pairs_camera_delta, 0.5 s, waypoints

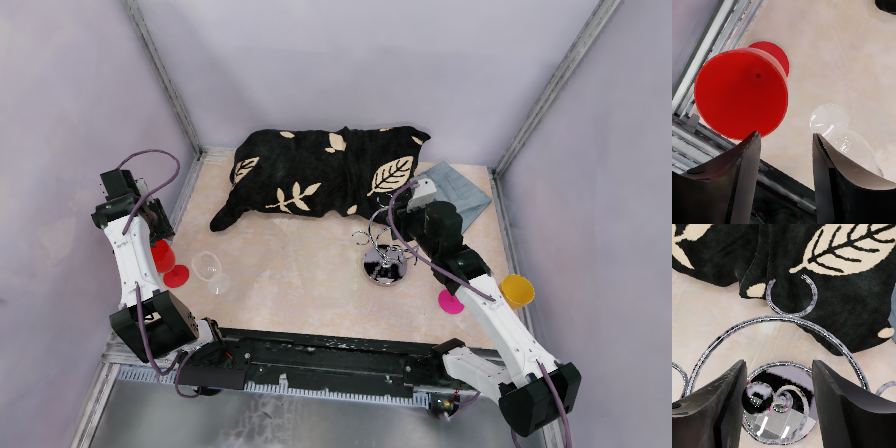R 157 -21 864, -34 -55 76, 93 -29 21, 45. L -459 38 896, -25 11 96, 88 -40 27, 34. Camera 1000, 1 -54 -84

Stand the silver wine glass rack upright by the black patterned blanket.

R: position x=+25 y=+35 z=-54 rotation rx=-0.8 ry=+1.1 rz=-1.3 grip=-1 | L: position x=+0 y=+0 z=+0 rotation rx=+0.1 ry=-0.1 rz=+0.1 grip=+1
